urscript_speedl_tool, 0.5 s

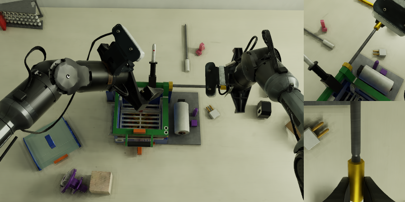R 241 741 387, 2 97 26, 1 -26 97, 15. L 6 592 333, 66 64 39, 53 -3 -85, 99. Camera 849, 3 91 42, 100 -4 0

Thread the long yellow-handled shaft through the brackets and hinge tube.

speedl(in_tool([0.025, 0.000, 0.000, 0.00, 0.00, 0.00]), a=5) # right
rq_move(233) # right
speedl(in_tool([0.000, 0.000, 0.000, 0.00, 0.00, 0.00]), a=5) # left
rq_move(0) # left
